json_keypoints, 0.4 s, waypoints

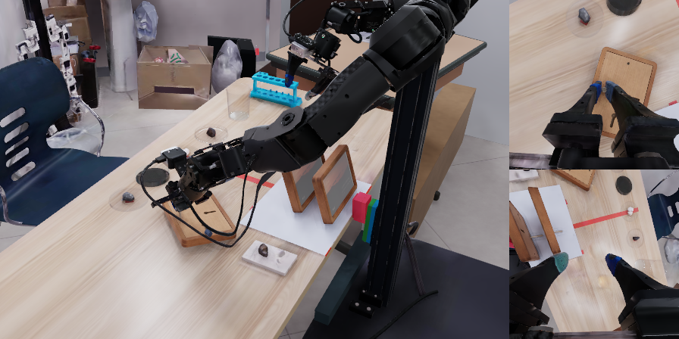R 303 -119 209, 28 49 -83, 94 -30 15, 62. L 403 253 65, 55 -23 -80, -39 -92 -1, 6. Camera -191 1009 794, 40 -73 -56, -87 -48 2
{"right": {"points": [269.1, -177.3, 307.9, 264.6, -106.4, 202.9, 341.4, -130.8, 214.8]}, "left": {"points": [337.3, 280.4, 161.5, 398.2, 241.3, 64.9, 408.4, 265.3, 65.1]}}

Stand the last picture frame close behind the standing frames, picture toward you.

{"right": {"points": [233.3, -163.1, 301.8, 249.1, -100.8, 192.4, 320.8, -102.9, 232.4]}, "left": {"points": [369.0, 185.7, 218.7, 396.5, 121.3, 120.8, 406.0, 137.8, 114.7]}}
